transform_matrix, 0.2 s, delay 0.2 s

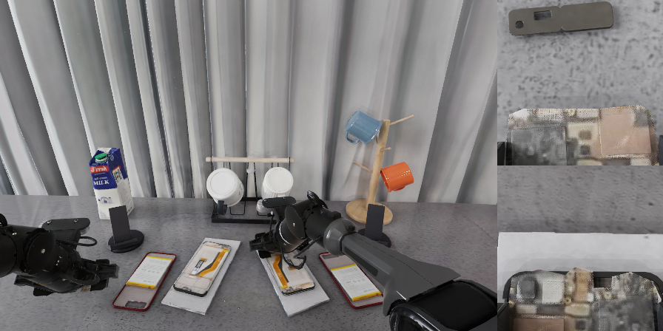R 571 -74 25, 60 17 -79, 28 -96 1, 66. L 431 312 51, 55 7 -83, 13 -99 0, 67. Camera 5 -8 476, 92 0 -39, 0 -100 0
right matrix: 0.752 0.281 0.596 0.571 0.225 -0.960 0.168 -0.074 0.619 0.008 -0.785 0.025; gripper: 0.066
left matrix: 0.826 0.128 0.550 0.431 0.104 -0.992 0.073 0.312 0.554 -0.003 -0.832 0.051; gripper: 0.067

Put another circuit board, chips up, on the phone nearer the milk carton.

right matrix: 0.753 0.280 0.596 0.571 0.225 -0.960 0.167 -0.074 0.619 0.008 -0.785 0.025; gripper: 0.061
left matrix: 0.817 0.125 0.564 0.431 0.100 -0.992 0.074 0.314 0.568 -0.003 -0.823 0.055; gripper: 0.061
